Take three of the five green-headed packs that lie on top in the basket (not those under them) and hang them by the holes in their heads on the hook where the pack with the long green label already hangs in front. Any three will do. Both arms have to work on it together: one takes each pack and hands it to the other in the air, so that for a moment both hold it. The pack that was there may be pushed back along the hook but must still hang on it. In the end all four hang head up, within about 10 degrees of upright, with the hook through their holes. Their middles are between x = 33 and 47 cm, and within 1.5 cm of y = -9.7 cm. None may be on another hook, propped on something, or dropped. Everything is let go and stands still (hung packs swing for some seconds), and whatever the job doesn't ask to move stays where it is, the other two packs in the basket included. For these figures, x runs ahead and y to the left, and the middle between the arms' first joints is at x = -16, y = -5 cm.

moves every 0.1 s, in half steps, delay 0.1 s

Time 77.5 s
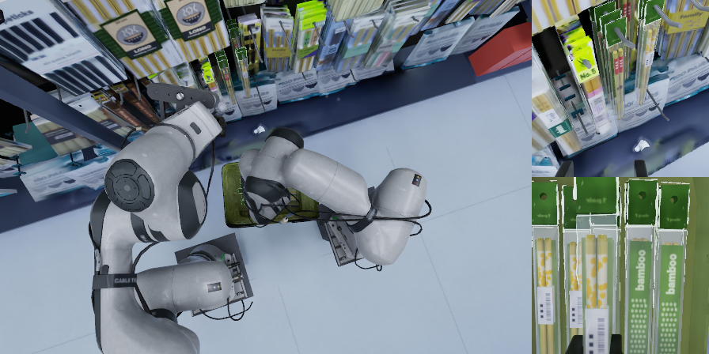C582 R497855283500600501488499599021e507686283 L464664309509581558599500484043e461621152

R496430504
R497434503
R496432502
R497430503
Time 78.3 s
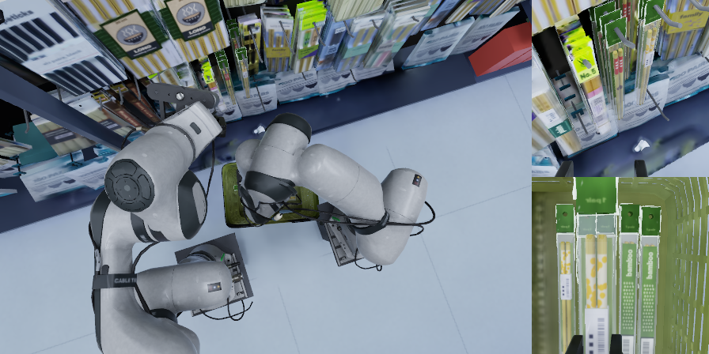C582 R495829284500600500489500599021e510660283 L464664309509581558599500484043e461621152

R493432493490500505490
R490434488486498509490
R488434489485498511490
R489438485478498515490
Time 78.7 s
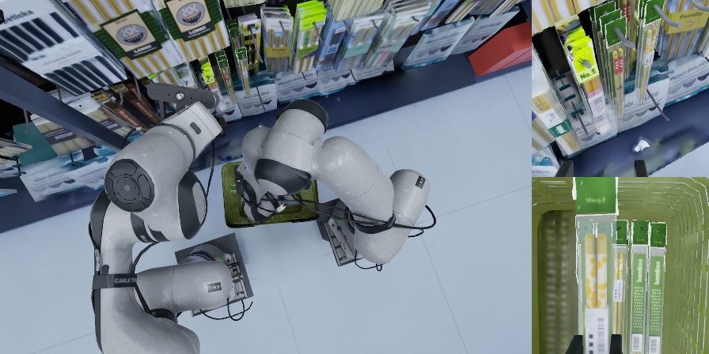C582 R493815283494600492488507599021e520648290 L464664309509581558599500484043e461621152

R480444468471496520490
R477448466467498524490
R483454474467498524490
R480456468466496526490
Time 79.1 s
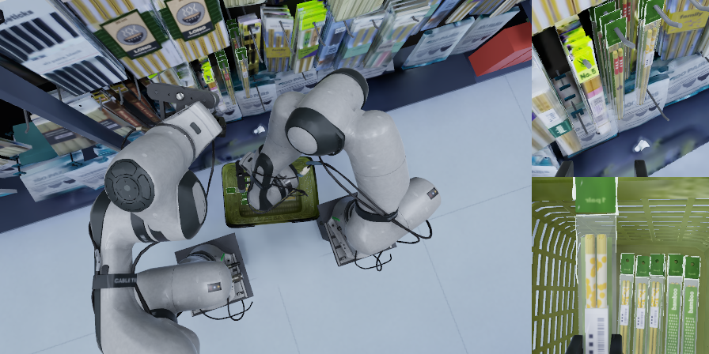C582 R489804276479592468483528594021e543645310 L464664309509581558599500484043e461621152

R480454465467496527490
R489448476467498527490
R496442480469500525490
R504436487470500527490
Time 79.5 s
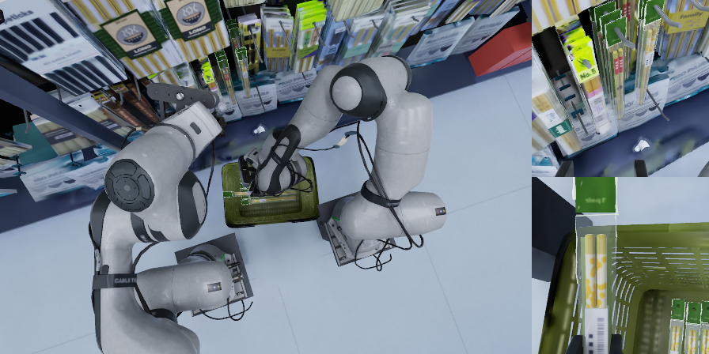C582 R487793271464578448475545586021e571652323 L464664309509581558599500484043e461621152

R507432490471498528490e667548526
R514430499471500528490e667546510
R520432505473502527490
R523432508477500525490 Le511502500
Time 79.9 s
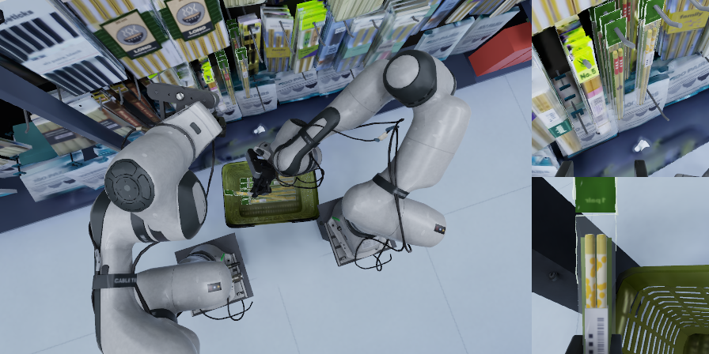C582 R490781270451560436467555577021e597658326 L464664309509581558599500484043e462621152

R520434505481498521490 Le511502500
R523436510481500521490 L517502496498500496500
R529434516480502522490 L536506490498504493500
R530438517481504521490 L545504490500504492500
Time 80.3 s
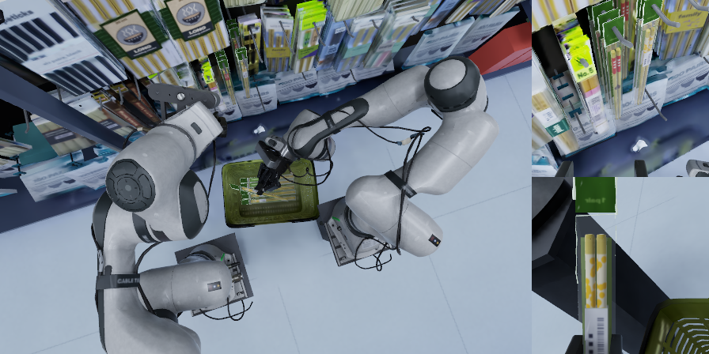C582 R495768272444543429458560569021e619662319 L468665309512581558598498483043e462621151

R530438517484504520490 L542506490500502492500
R527438514484502520490 L544506491497504492500
R526440516484502518490 L545508492497504492500
R531440520484502518490 L545506492497504492500
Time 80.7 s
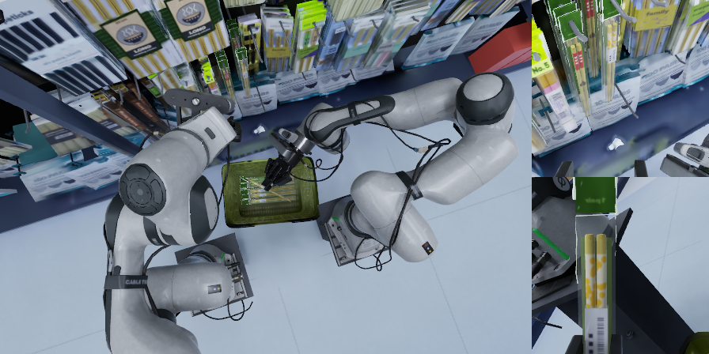C582 R502756275438526426452562562021e635664309 L476666306518581556598492480043e459622150

R532436518484502520490 L546506494500504492500
R529438519484502520490 L545506492500504492500
R531440520484502520490 L544508494500502492500
R530438517484502520490 L545508492497502492500
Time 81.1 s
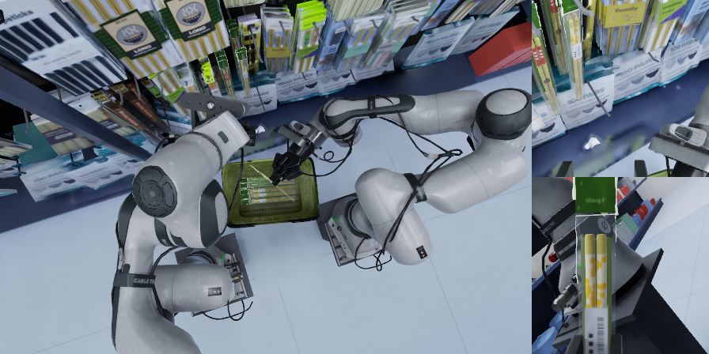C582 R508743278434508425444561556021e644666299 L485667305524580555597486478043e457621150

R529442519484502518490 L546506494497504492500
R532440518484502518490 L545506495497504492500
R532438518484502520490 L546504494500504492500
R531440520485502519490 L545506492500504492500
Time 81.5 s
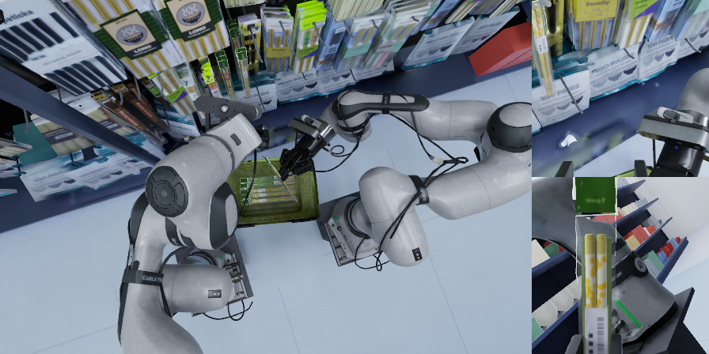C582 R514731281434490426436560549021e650668292 L495669303530580553595480475043e454620151

R532442521484502518490 L545506492500502492500
R532438518482502519490 L544508494497502492500
R531442520485502519490 L545506495498504493500
R532442518485504519490 L545506495498504490500
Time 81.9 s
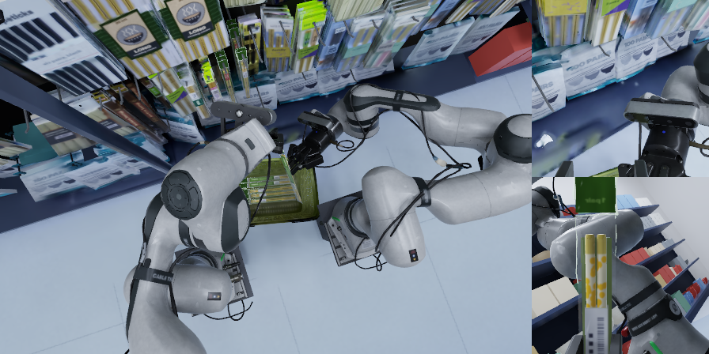C582 R521719284435473429429556543021e654671285 L504670301536578551593475474043e452619152

R533438520482504519490 L548506492498504490500
R532442518484502518490 L545508492498504493500
R533444520484502518490 L544506494498502493500
R533440520484502520490 L546504494498502490500
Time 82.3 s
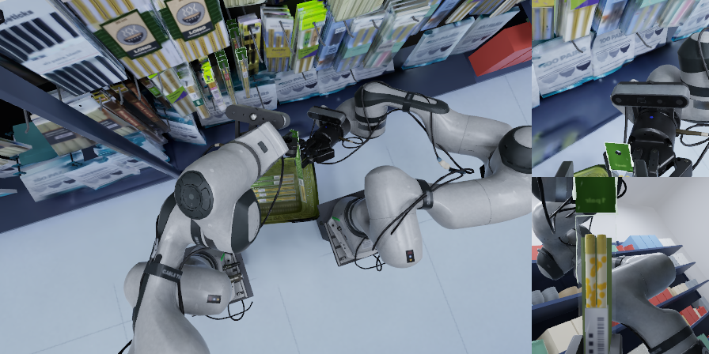C582 R528705288439454435422550537021e657674279 L514671299542577549590468471043e449617154

R532442518485502519490e506504481 L546506494498504490500
R529454516486502515490e506500484 L545506492500504492500
R522464512489502512490 L542506495498504493500e503490514
R516472509492502509490 L539504496498504493500e506492511
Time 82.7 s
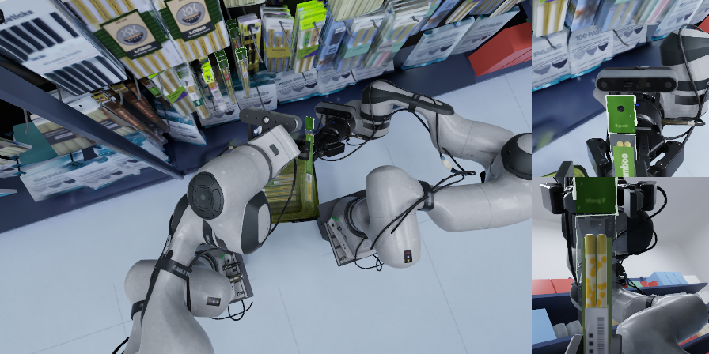C582 R533696290444444440418546534021e658675276 L522673297547575547588463470043e448615156

R514478508493502507490 L530504497500502494500
R512480505495500506490 L523502499498502496500
R509484505496500504490 L521502498
R507486507496502504490 L517502499498502496500
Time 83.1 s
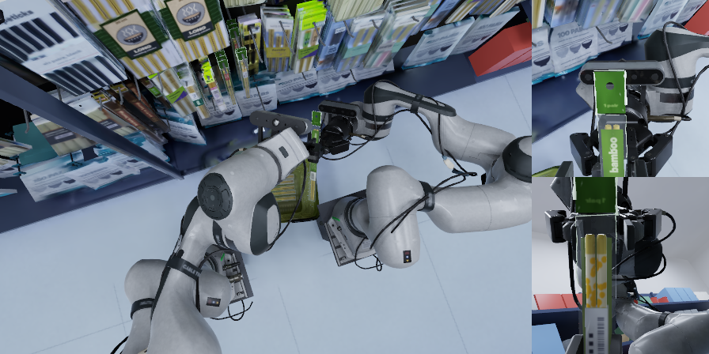C582 R535692291446439442416544533021e659675275 L526673296550574545586461468043e449614158

R507486507 L517502499
R509486505496500504490 L517502496
R510486504496500504490 L515502498500500497500
R504490504 L514502499
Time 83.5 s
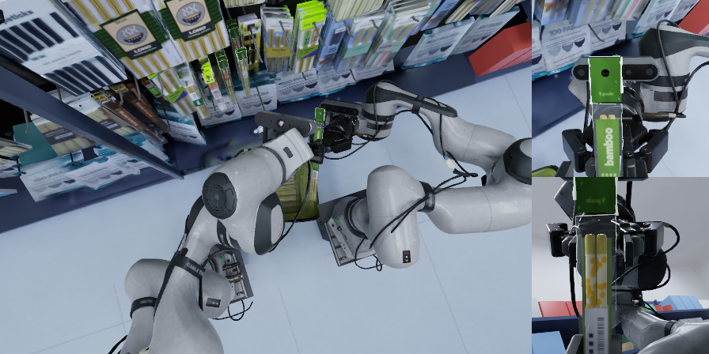C582 R536690292447436444415542532021e659676274 L530673296552573545585459468043e448613159

R503496503 L507502501
R503498503
hold
hold
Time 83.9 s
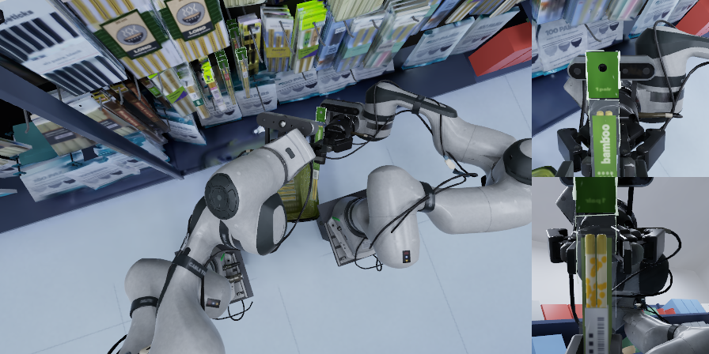C582 R536689292447436444415542532021e659676273 L530674296552573545585459468043e448613160

hold
hold
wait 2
L512516511
L519528518
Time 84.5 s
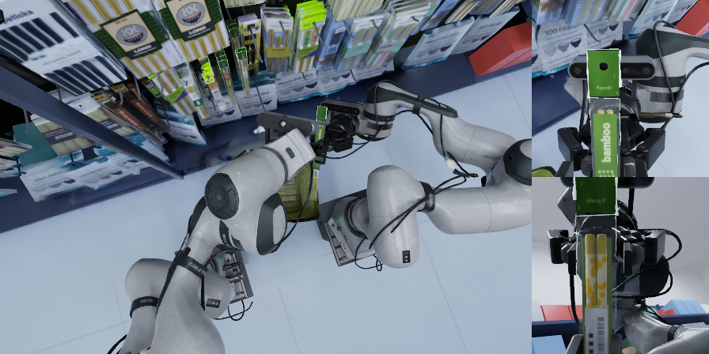C582 R537689293447436444415542532021e659676273 L530674296552573545585458468043e449612162

L524532522
L513514512
L509508505
L509512505
